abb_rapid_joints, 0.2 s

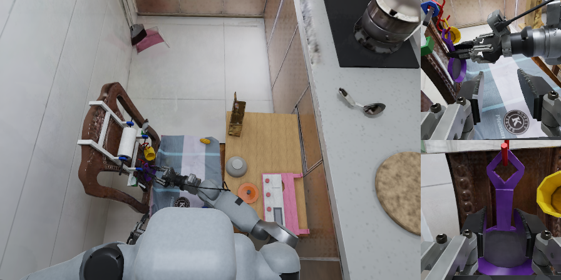R joints -46 74 -28 82 22 7 -20, 383 261 247, 31 94 -12, 95 -31 -4, 31. L joints 138 -20 -2 -136 -2 -30 -59, 181 195 329, 91 -19 -37, -20 -98 0, 34. Camera 28 -34 1420, 41 2 -91, 5 -100 1
T_ROB_R: MoveAbsJ [-46.3,73.9,-28.4,82.0,21.6,6.6,-19.7], vmax, fine, tool0;
T_ROB_R: g_MoveTo 30.6;
T_ROB_L: MoveAbsJ [137.6,-20.2,-1.8,-135.6,-1.9,-29.6,-58.7], vmax, fine, tool0;
T_ROB_L: g_MoveTo 34.1;

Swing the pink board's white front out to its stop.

T_ROB_R: MoveAbsJ [-47.4,70.6,-27.9,84.9,22.4,6.8,-20.0], vmax, fine, tool0;
T_ROB_R: g_MoveTo 31.5;
T_ROB_L: g_MoveTo 34.2;
